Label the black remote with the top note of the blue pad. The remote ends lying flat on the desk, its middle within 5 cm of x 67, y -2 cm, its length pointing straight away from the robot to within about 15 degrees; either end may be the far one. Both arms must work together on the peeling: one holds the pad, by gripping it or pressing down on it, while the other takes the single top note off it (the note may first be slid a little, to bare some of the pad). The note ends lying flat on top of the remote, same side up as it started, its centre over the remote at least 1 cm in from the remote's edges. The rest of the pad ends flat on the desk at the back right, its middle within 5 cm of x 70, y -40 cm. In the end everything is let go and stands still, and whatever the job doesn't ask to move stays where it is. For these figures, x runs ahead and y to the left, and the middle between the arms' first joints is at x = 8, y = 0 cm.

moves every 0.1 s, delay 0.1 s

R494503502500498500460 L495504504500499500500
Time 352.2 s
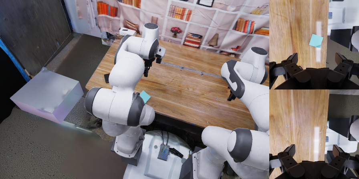C556 R636740402498600495467495406085e599650294 L519737444501600496466497406085e480652334

R487505504500497500460 L490508508499497500500
R470513509501492500460 L476520520498494500500
R454521513501488500460 L462532531497491501500
R437530517501483501460 L448545542495488502500
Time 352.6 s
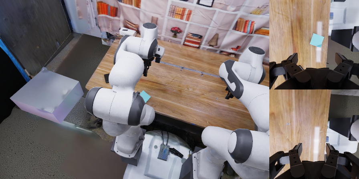C556 R632740404499600496471496404048e600650294 L517738446502600497470498405085e481651336

R428537519501481501460 L439554547493487503500
R424540520500480501472 L436559550492487503500
R425542521500479501486 L436558553492488503500
R425542523499480501500 L436556555492488503500
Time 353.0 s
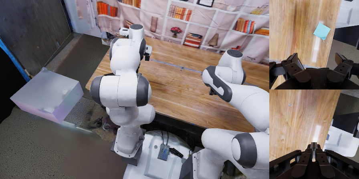C556 R611748409500600499491499400002e603649296 L501751458504600494485495401085e485646350

R426542524499480501500 L436554556492488504500
R425543524498480501500 L436554556493488504500
R424542525498480501499 L437554556493488503500
R423541527497480501499 L438555556493488502500
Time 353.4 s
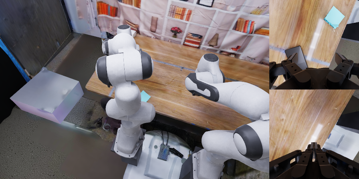C556 R589758415502600502513502401001e604646307 L483765472503599490500490401085e488644375

R421541528497480502499 L439556556493487501500
R421541529496480502499 L444555553494488500500
R422542530496480501499 L448555551494489500500
R423543530496480500499 L460550540495492500500
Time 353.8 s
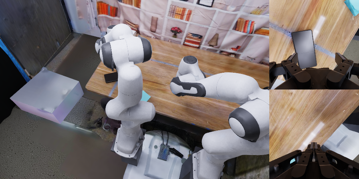C556 R566767421500600503534503406001e602644325 L466779486502599485514484402085e489649400

R422544530496480500499 L471544531497494500500
R421544530497481500499 L485533520498497499500
R420545530497481501499 L493523512
R419545529497481501499 L498513507
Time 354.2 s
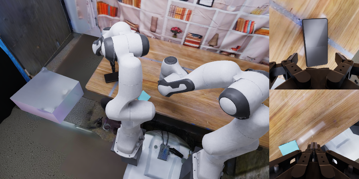C556 R544777428501600503555502416001e598647347 L457791494502598481521481404085e488657415

R419545529497481501499 L499507505
R425545528497483500499 L500504504
R431545526498485500499 L500504503
R450542522498489499499 L499504502
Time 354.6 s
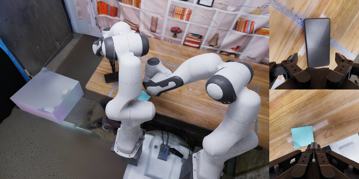C556 R521787435499600502571502430001e592656366 L457792495503598481521481404085e488659417

R467539517498493498499 L498505502
R484531513498496497499 L498504501
R495523509499498497499 L499503501
R500515507499499497499
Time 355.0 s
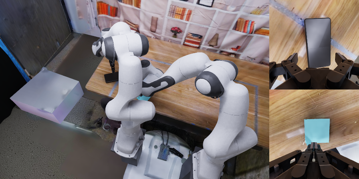C556 R510796438497600500576502435001e586665377 L457793495504598481520481404085e488659418

R502509505500499497499
R502506504500499497499
R502506503500499497499 L501499500
R502506503500500497499
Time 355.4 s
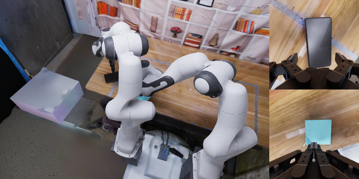C556 R510798439497600500576502436001e586667378 L456794495504598481520481404085e488660418

R502507502500500497499
R501506502
R499506501
R499504501
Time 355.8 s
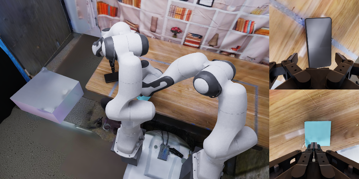C556 R511798439500600500577500436001e585667379 L457794495504598481520481404085e488660418

R499502501
hold
hold
hold
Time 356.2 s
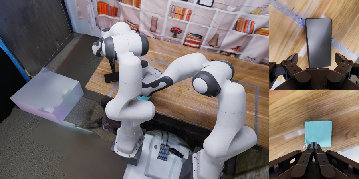C556 R510800440500600500577500436001e585668379 L457794495504598481520481404085e488660418

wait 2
R502501499
R502503499
R504505499
R505508499
R505509498
R505511498
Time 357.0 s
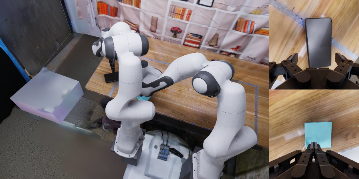C556 R511800440501600500576500435001e585668380 L457794495504598481520481404085e488660418

R504511498
R503510498
R503511498
R503511498
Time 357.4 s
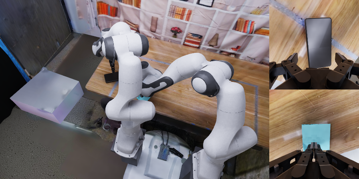C556 R513803440502600499576498435001e584669381 L457794495504598481520481404085e488660418

R502510498
R502511498
R502511498
R502509498
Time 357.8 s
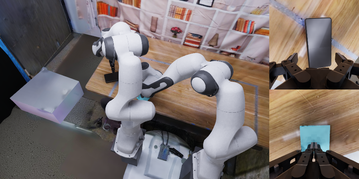C556 R514805440502600499576498435001e584670382 L457794495504598481520481404085e488660418

R501509498
R500509498
R499509497
R499509497
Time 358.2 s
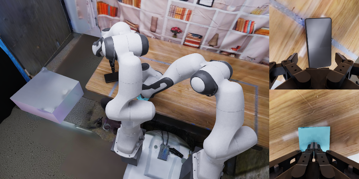C556 R514807440502600499576498435001e584671382 L457794495504598481520481404085e488660418

R499509497
R499509498
R500500500500500500499
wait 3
R502500502 L501504499
R504500503 L502508499500499500500
R506500505 L503518497500498500500
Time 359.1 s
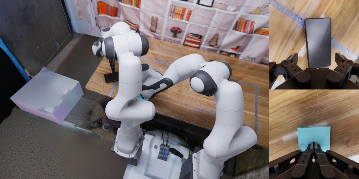C556 R514808440502600499576498435001e584672383 L457794495504598481520481404085e488660418

R507500506 L504528497500497500500
R508500506 L503534496500497501500
R509501506 L502538497499497501500
R510501506 L500534498499497501500
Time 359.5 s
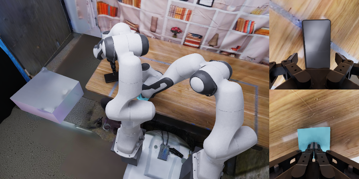C556 R516808442503600500576498435001e584672383 L459798493505598482522481404085e488660419

R510501506 L499529500
R511501506 L498524501
R511501506 L497520501
R512501506 L497517502
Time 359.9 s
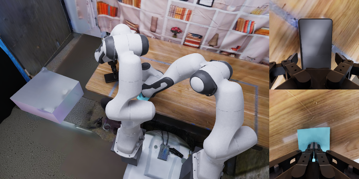C556 R517808443503600500575498434001e584672383 L460805491506598481524481405085e488662422

R512501506 L497515502
R510499505 L497513503
R508497503 L497512504
R506492501 L497511504
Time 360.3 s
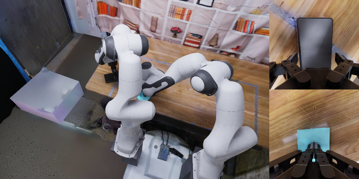C556 R519808445503600500575498434001e585672383 L460806490506598481524481405085e488663422

R503487499 L497510505
R501485497499497501499 L497510505
R499484495499497502499 L497510505
R493484487499497503499 L497510504
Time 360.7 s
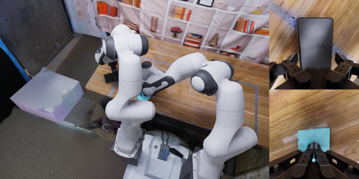C556 R519807445503600500575498434001e585672383 L460806490505598482524481405085e488663422

R488485480499497503499 L498508505
R483487472499498503499 L498504505
R480490466 L499501506
R483492467 L499498505
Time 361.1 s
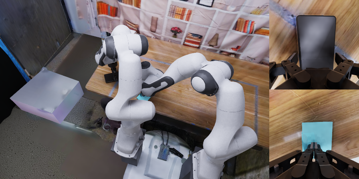C556 R514805443501600501577499436001e585671382 L459809490505598481524481405085e488665424

R487492471 L500497502
R494492480 L500498499
R500492487 L501498497
R504492492 L501499497
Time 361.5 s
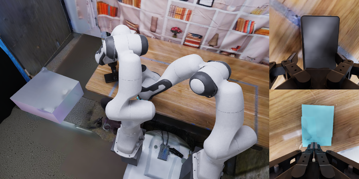C556 R509805436502600500577499436001e582670380 L459809492505598482525481405085e488665425

R505492493 L501499497
R505492493 L501499497
R504492494 L501498498
R503494495 L501498498
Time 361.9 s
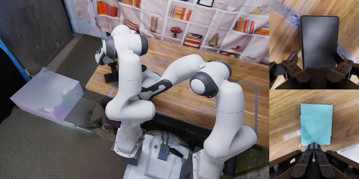C556 R510804436501600500577499436001e583669380 L459809492505598481525481405085e488665425

R502496497 L500498499
R500499498
R498501499
R497503500
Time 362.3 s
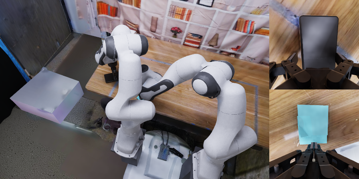C556 R511802434500600501576500435001e584667378 L459809491505598481525480405085e488665425

R497503501
R498503501
R498503502
R498503502
R498503502
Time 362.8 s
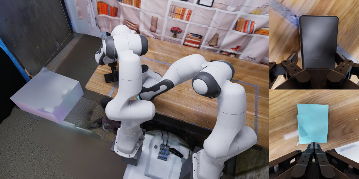C556 R511802434500600500576500436001e584667378 L459809491505598481525480405085e488665425

R498503502
R498503502
R498503502
R498502502
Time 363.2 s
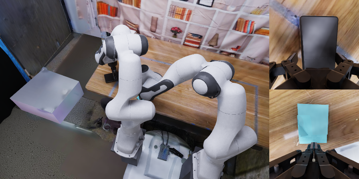C556 R511802434500600500577500436001e584667378 L459809492505598481525481405085e488665425

R498501502
R498500502
R499500502
hold
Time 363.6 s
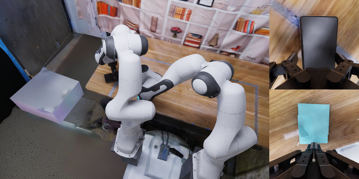C556 R510803434500600500577500436001e584668379 L459809492505598481525481405085e488665424

hold
hold
hold
R501500499500500499540 L501501497
R501501500500500499540 L501501496
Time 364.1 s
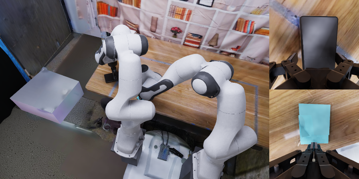C556 R510803435500600500577500436002e584668379 L459809492505598481525481405085e488665424

R501502500500500499540 L502500494
R502504501500500499540 L503500492
R502506502500500499540 L504499491
R502507503500500500540 L505499491502501501500
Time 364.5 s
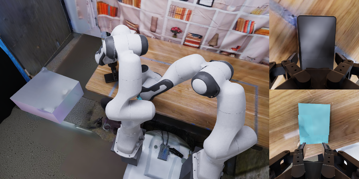C556 R510804435500600500577500436043e584668379 L459809490505598480525480405085e488665424

R502510503500500500536 L505499491504501502500
R502513504500500500525 L504501492506501502500
R501516504501500500514 L505502492508501503500
R500518505 L506503491509501503500
